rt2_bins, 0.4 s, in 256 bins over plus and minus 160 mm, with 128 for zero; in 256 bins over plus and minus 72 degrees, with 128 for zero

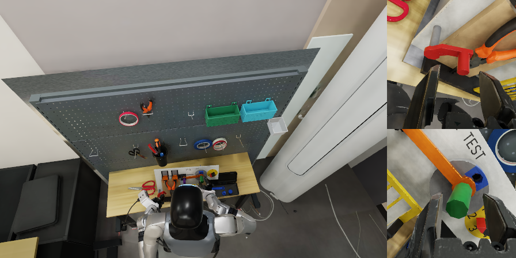R 273 -55 205, 87 34 -36, 49 -56 66, 39. L 187 183 137, 72 -14 -68, 30 -82 49, 40. Camera -149 -17 1328, 57 2 -82, 4 -100 0

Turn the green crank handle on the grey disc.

0 128 128 128 128 128 128 132 147 105 141 167 121 115 131
